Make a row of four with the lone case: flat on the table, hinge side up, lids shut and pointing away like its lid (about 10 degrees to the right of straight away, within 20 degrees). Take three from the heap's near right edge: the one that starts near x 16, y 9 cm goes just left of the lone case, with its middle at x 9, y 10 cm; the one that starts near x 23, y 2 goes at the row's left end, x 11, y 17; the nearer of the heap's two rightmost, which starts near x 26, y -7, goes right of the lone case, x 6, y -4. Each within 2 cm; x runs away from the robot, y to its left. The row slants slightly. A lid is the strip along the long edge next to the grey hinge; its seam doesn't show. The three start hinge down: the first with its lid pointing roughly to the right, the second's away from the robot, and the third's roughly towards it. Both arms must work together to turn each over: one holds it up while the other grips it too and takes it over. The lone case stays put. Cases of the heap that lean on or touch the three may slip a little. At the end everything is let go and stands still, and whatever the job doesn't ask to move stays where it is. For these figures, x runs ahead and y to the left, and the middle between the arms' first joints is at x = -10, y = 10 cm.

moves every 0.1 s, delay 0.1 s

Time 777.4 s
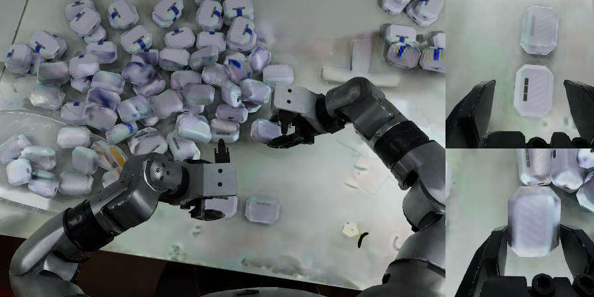C574 R520674307434575496513516598042e565621270 L502672280561579497497499400059e443636251

R496487503499502510490 L499490505498498490500
R499492503500501505490 L500494503499499496500
R500496502 L500497501
R498496502
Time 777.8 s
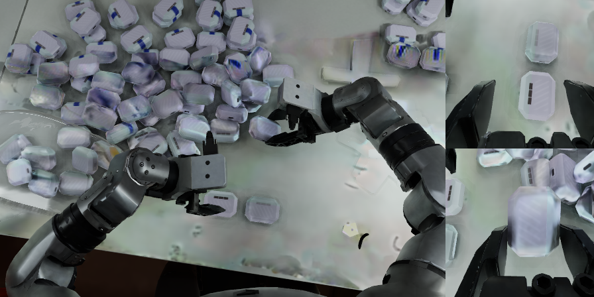C574 R519671307427569496513520597042e566622269 L502669281569572497498498400059e442637249

R498497502
R498497501
R498497501
R499498500
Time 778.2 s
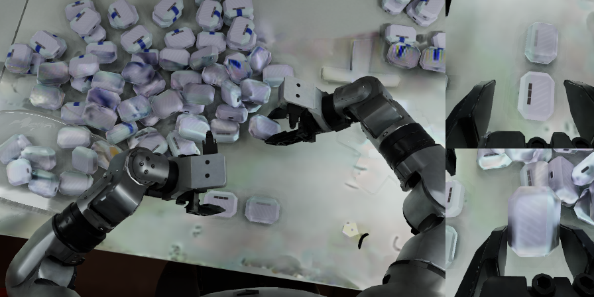C574 R519671308426568496513519597042e566622269 L502669281569572497498497400059e442637249

hold
hold
R498494499499502506490 L499495503498498493505
R495489498498503513490 L500490506497497486505
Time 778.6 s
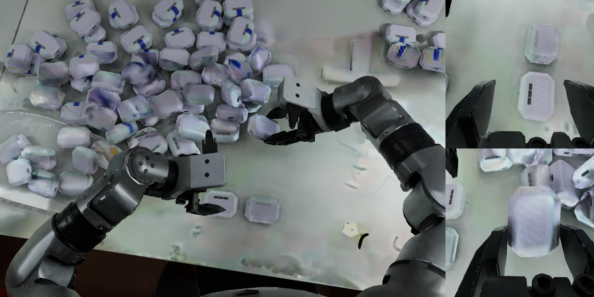C574 R519670308425567496513520597042e566622269 L502669281570571497499497400059e442637249

R494487499497503514490 L500490506497497485500
R494485500498503515490 L500488508497497485500
R492485498497503517490 L501486508496497483500
R492487497497503515490 L502488507496497485500
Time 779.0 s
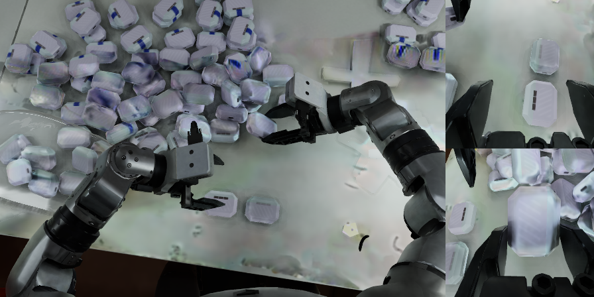C574 R517666307416554497513525596042e567624267 L501665284581558498502493400063e442638246

R492486497498503515490 L502488507495497484500
R492485496498503517490 L502487508495497483500
R492486496498502515490 L501489507495497485500
R492485496498502516490 L501488507495496485500
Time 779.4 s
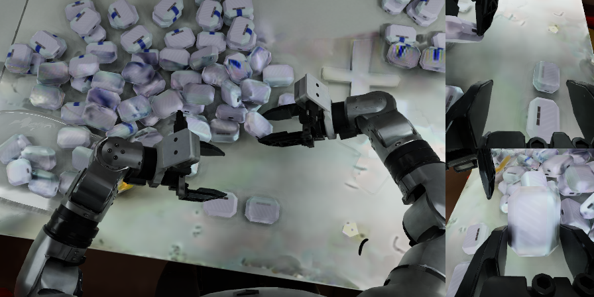C574 R515661305407537499511531594042e567627265 L502661287591542498504487401063e443640246

R492485495498503517490 L501487507494496484500
R493487494498503516490 L502488506495497485500
R493485494499502516490 L502488507495496485500
R492485493499502517490 L502488508494496484500
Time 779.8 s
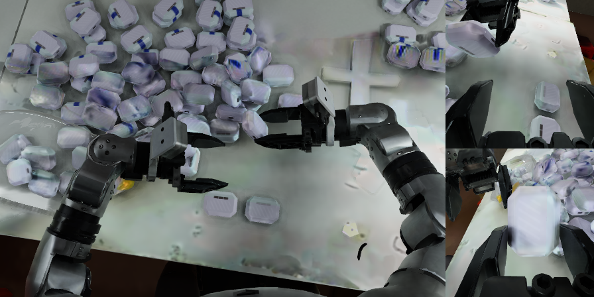C574 R513657304402519502509536593042e568630262 L503657290597525501506481402063e446642246

R492487493499502515490 L502489507494496485500
R493486493500502516490 L502488507494496485500
R493485492500502517490 L503486507494496485500
R493487492499501516490 L503488507494496486500
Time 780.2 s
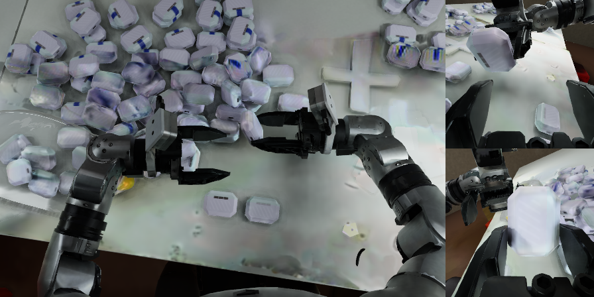C574 R512653302400501505505539592042e567633259 L504652293600507505507474404063e448644246

R494486492499501516490 L503488507494496486500
R494486492500501516490 L503487507493495485500
R495487492500502516490 L503487507493495486500
R495487492500501516490 L503487507493495486500
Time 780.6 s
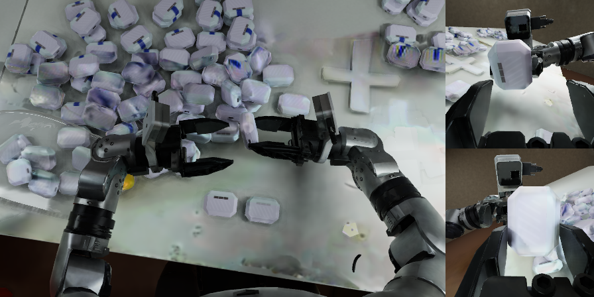C574 R510648299402482508500541591042e566637256 L505648296599490511507467406063e452646246

R495487492500501516490 L503487508493495486500
R495490494500501512490 L502490505494496489500
R497494496500500507490 L501495502496498495500
R498497497
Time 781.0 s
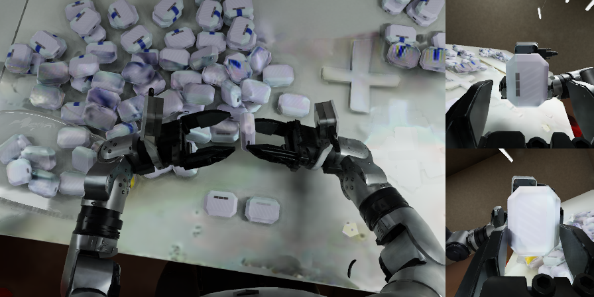C574 R509645298406467511496541591042e564640254 L505643299596477518507460409063e454647246

R498500496 L503500498
R498501497 L502501498
R497501497 L502501498
R497501497 L502501498
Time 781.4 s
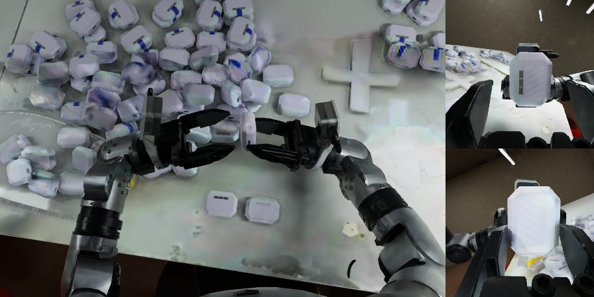C574 R509644298407465511495541591042e564640254 L505643299595476519507459409063e454647246

R498501498 L502501498
R498501498 L502500498
R499501498
R499501498
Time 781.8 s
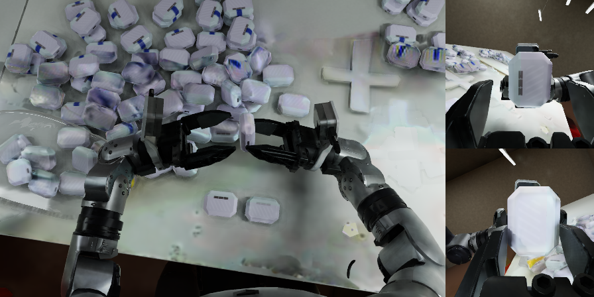C574 R509644297407465510495541591042e564640254 L506643299595476518507459409063e454647246

hold
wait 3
L503499500
L505498500
L506497500
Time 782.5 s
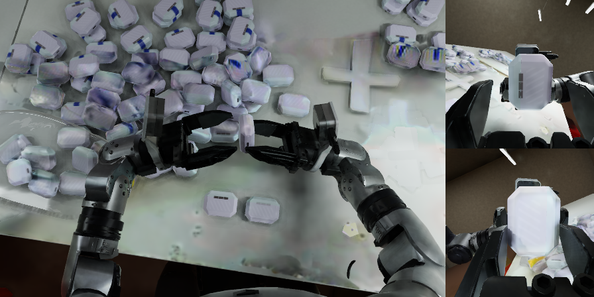C574 R509644297407465510494541591042e564640253 L506643299595476518507458409063e454647245

L505497500
L505497500
L505497500
L505497500
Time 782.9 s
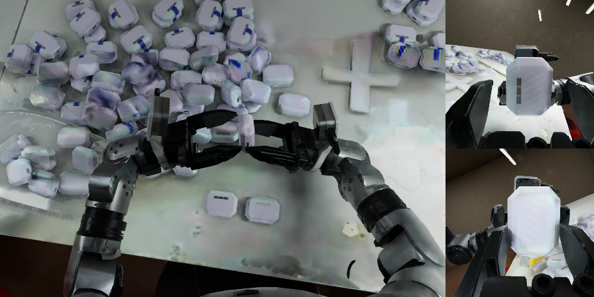C574 R509644297407465510494541591042e564640253 L508642298595476518507458409063e455648246

L505497501
L505498501
L506498501
L506497501501499500500
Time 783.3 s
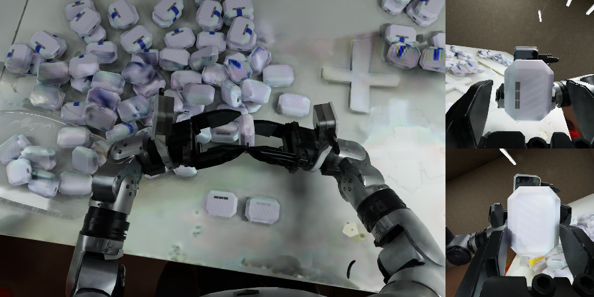C574 R509644297407465510494541591042e564640253 L510642299595476518507458410063e456648246

L506497502
L506497501
L505499501
L504499501
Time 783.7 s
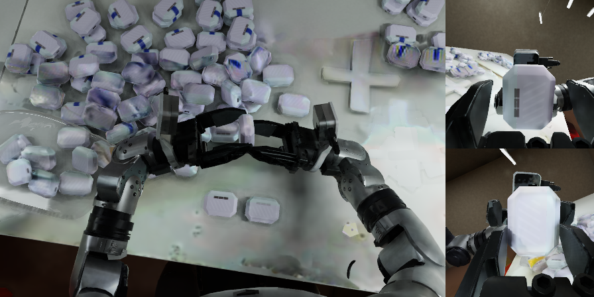C574 R509644297407465510494541591042e564640253 L511641299595475519507458410063e457648246

L502500501
hold
hold
L501500501501500502460
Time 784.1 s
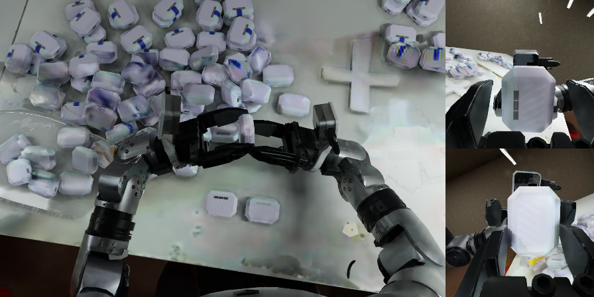C574 R509644297407465510494541591042e564640253 L512641299595475519507458410063e457648246

L501500500501500501460
L500500500501500501460
L500499500501501500460
L500499500500501500460
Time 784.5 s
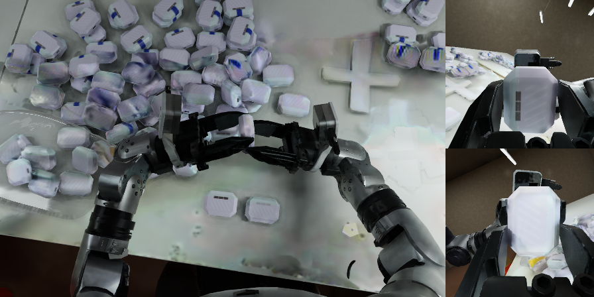C574 R509644297407465510494541591042e564640253 L512641299595476519508458409042e457648246

L500500500500500500460
hold
hold
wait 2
R500500500499500500526
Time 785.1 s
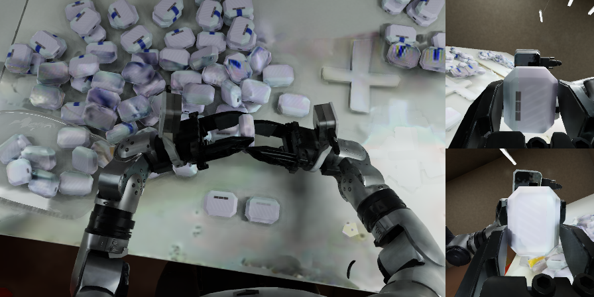C574 R509644297407465510494541591042e564640253 L512641299595476519508458409042e457648246

R500500501499500500526
R500500501500500500522
R501500501501501500505
hold
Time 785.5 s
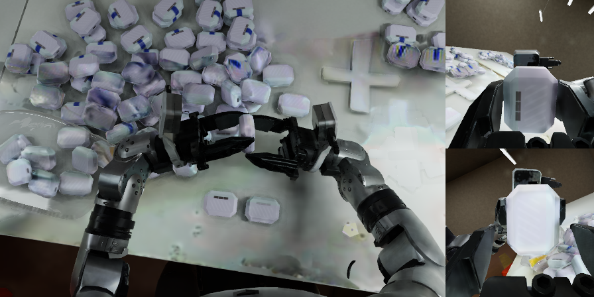C574 R509644297407465510494542590067e564640253 L512641299595476519508459409042e457648246

hold
hold
R505501500 L497501500500500501490
R511504499500501499500 L495502499
